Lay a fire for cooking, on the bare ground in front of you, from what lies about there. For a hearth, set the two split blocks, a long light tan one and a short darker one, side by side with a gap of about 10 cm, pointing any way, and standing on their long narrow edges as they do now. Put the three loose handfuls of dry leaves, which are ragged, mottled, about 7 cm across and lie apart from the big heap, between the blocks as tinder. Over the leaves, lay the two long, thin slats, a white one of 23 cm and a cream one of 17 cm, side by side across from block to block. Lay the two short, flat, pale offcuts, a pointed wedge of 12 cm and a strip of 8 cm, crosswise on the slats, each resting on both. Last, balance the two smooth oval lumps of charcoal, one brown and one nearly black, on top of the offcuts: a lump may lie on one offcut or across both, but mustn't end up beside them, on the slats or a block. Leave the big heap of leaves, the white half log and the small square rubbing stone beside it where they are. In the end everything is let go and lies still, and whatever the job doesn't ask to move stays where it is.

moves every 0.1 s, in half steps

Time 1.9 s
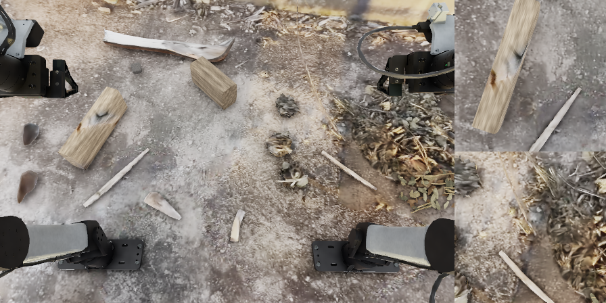C562 R584604339498587548600501502098 L409605340502589546600499498098

R476506512500496500500 L494520521494508502490
R453512524500490500500 L490540540488516505490
R413522545498482501500 L481578574478530508494
R391532563498478501500 L474602596471542509500
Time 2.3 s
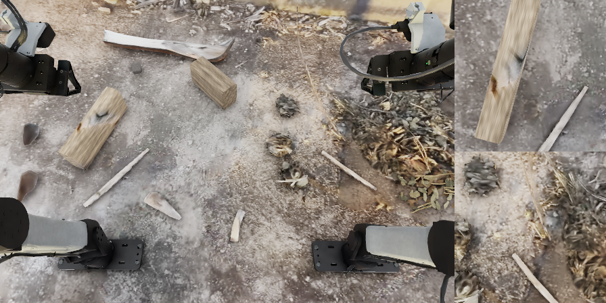C562 R574606343493588547599501512098 L408613347504592538600500490089

R374538578501476502500 L474616596471548509500
R368538583503476503500 L474612587475550508500
R367534587507474502500 L482584560487540506500
R364530590508474504500 L488556542495530504500
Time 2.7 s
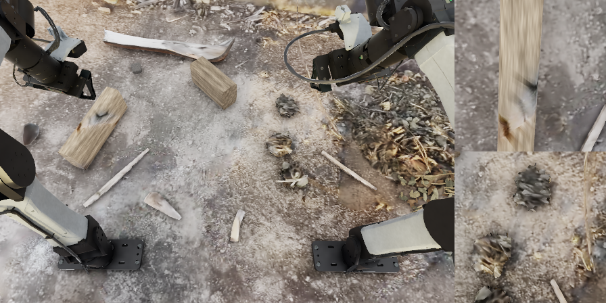C562 R552614353484590542595503531098 L404632360508597522595499470089

R360524592514474504500 L494524521501518502500
R357518595515472505500 L496510508500510500500
R356522593516472507500 L499510498499506498500
R355524595516470507500 L499510496
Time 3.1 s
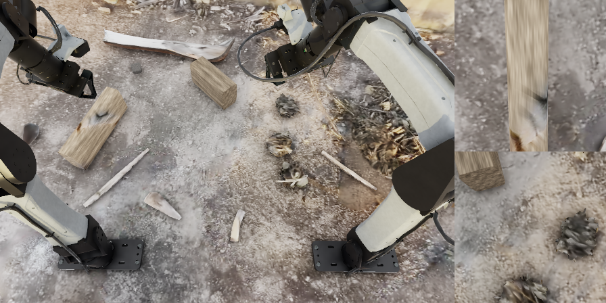C562 R529621366476588541589503546098 L404633363507597524594502465089

R352534589516468507500 L500510494
R351536587519466507500 L501510492495502497500
R360540577518466509500 L504510492495502497500
R372538569518468509500 L504510492495502497500
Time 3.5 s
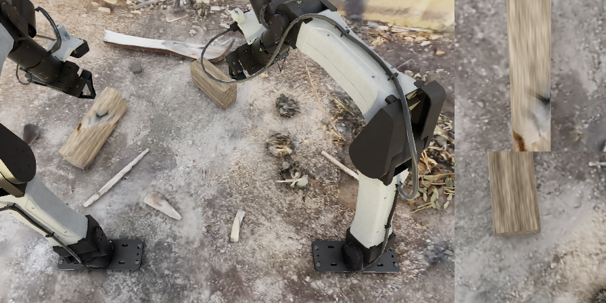C562 R507630379468586540580501560098 L403633362507597524593502464089

R402530554515476508500 L505508493495500497500
R423520542512482508500 L503506495
R451504526508490506500 L502502496
R469494516507492505500
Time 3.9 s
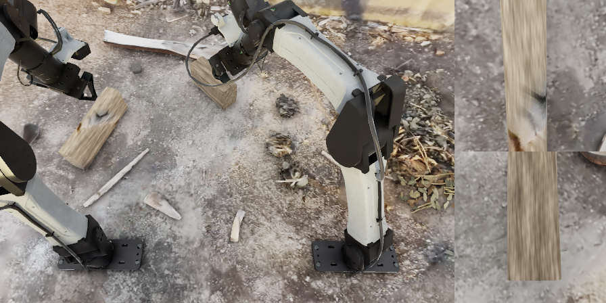C562 R498635384464584541576501565098 L404634362508597522593500464089

R481490508507494505500
R483494504505496503500
R484496503503496503500
R486498502
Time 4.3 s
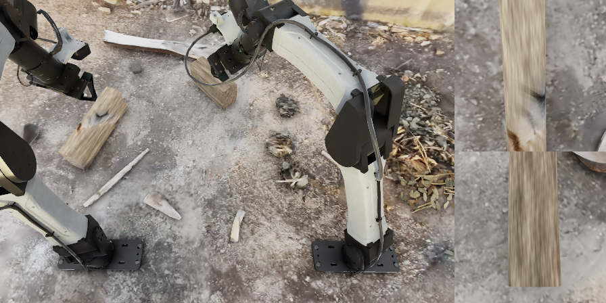C562 R497634385463583542575500566098 L404634362509597522593500464089

R488498502
R491500502
R494502502
R496502501
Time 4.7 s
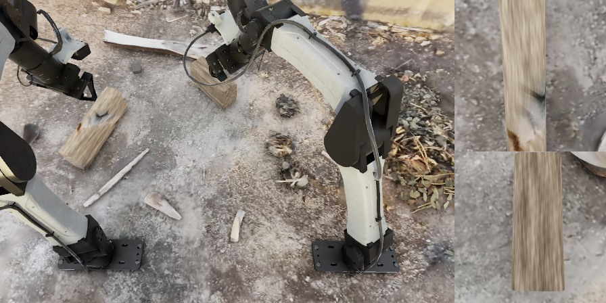C562 R496634385462582542574500567098 L404634362509597522593500464089

hold
hold
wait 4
R487512519504500502500
R471524537505502503500
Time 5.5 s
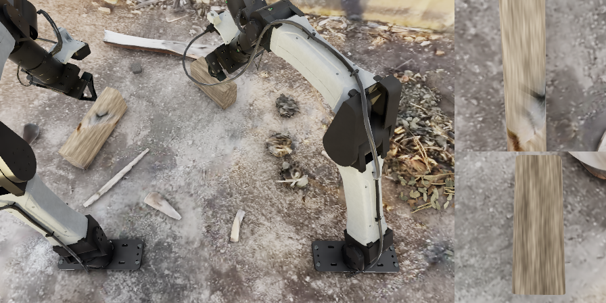C562 R495634386461582543574500567098 L404634361509597522593500464089

R454542557508502506500
R445556568508502506500
R454574560505504503500
R462580551505506503500
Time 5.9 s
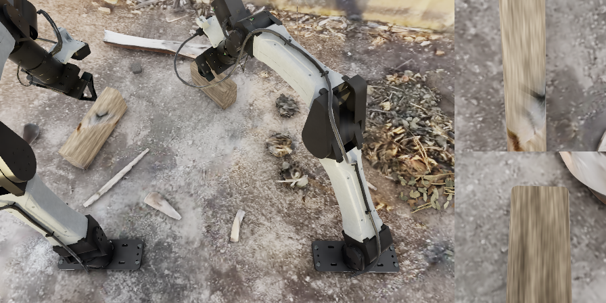C562 R486645395459580544573500568098 L404634361509597522593500464089

R481588530500506500500
R491590521497508497500
R501580510495506497500
R505574506493506495500
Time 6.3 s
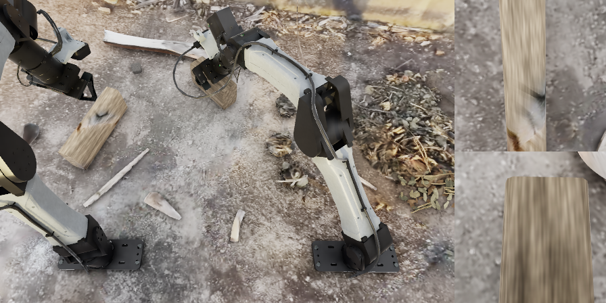C562 R484657398459581543573501568098 L404634361509597522593500464089

R508560504493506495500
R508546504496506495500
R508534504497506497500
R508528501497506497500
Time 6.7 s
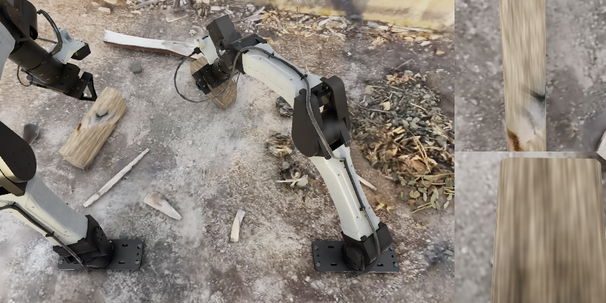C562 R483661398460581543573501568098 L404634361509597522593500464089

R510524499497506497491
R510524499496506495491
R512524498496506495482
R512520498496506495482
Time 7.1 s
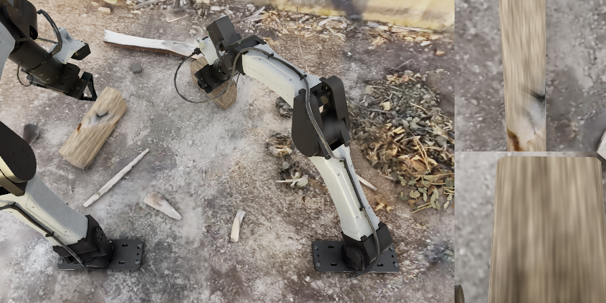C562 R484662399460581543574501567079 L404634361509597522593500464089

R510518497496506495482
R507514499497504497482
R504510499499502498482
R500508494496500501482
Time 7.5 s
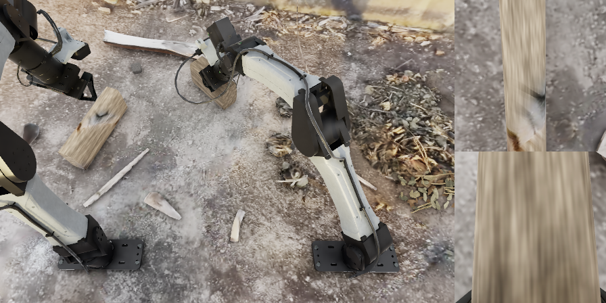C562 R485663399463582544576499565060 L404634361509597522593500464089

R500508494496500501482
R500508494496498501491
R500508494496500501491
R499508493496500501491
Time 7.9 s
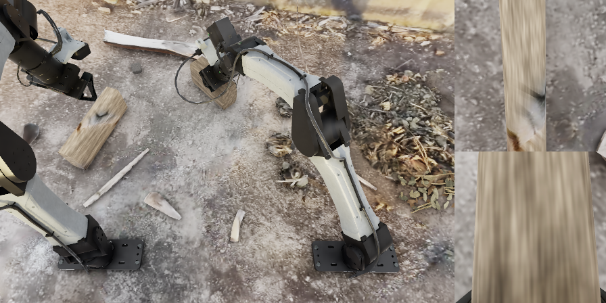C562 R485663399463582544576499565060 L404634361509597522593500464089

R499508493
R500508494
R501482492
R501458492494504500490
R514436451490526498490
R527416411489546496490
R545416362490566495490
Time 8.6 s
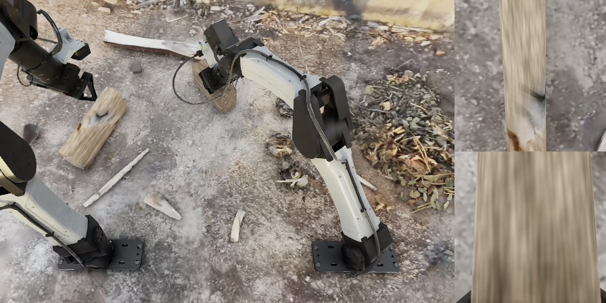C562 R487663392470585544583501555060 L404634361509597522593500464089

R558412333493580495490
R562418335507588499490
R562424350518594503490
R561430380529592507490
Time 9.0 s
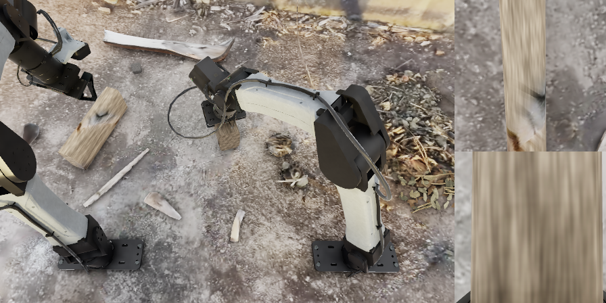C562 R494663360493590543597497522060 L404634362509597522593500464089

R562442400535590507490
R552446435535570507490
R545452457529552507490
R533452483524532506490
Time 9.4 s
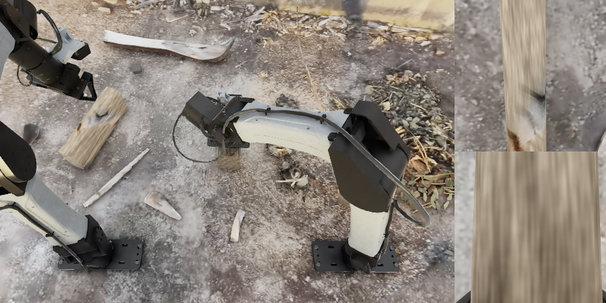C562 R500663347507586551599497490060 L404634362509597522593500464089

R523452496518518503490
R514454501516508500490
R510454502514504498490
R508454504513502497490
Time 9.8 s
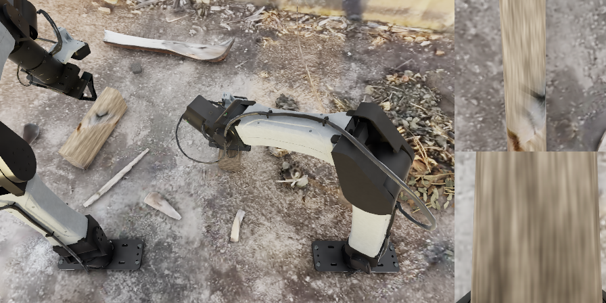C562 R501663346509585552599499485060 L404634362509597522593500464089

R508454504513502497490
R507454505512500498490
R505456509511500501490
R504456517513502502490
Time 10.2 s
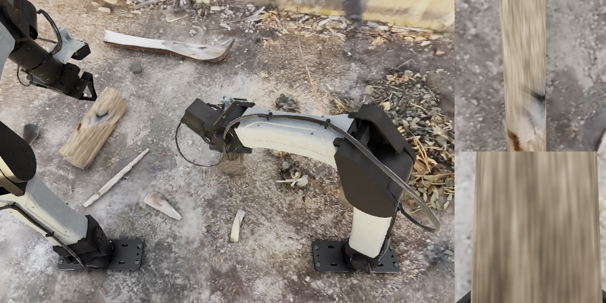C562 R502661344511585552599496486060 L404634362509597522593500464089

R501462523514502504490
R498476520511502504490
R495488515507500502490
R492494512
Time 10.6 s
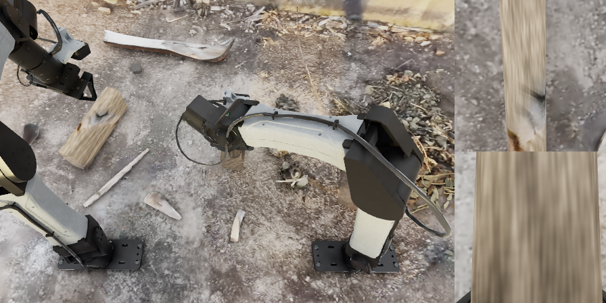C562 R503658345512582556599496485060 L404634362509597522593500464089

R489494509
R489496509
R491496508
R494500505
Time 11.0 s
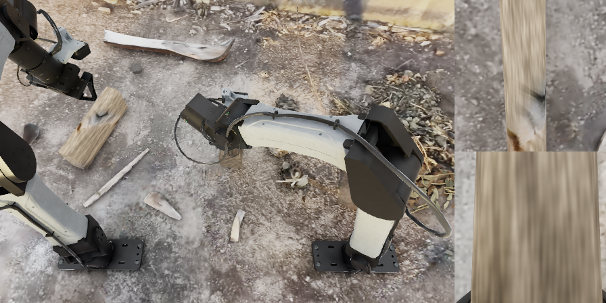C562 R501657346510582557599498486060 L404634362509597522593500464089

hold
R500504500
R502520499
R502536499
R502544499
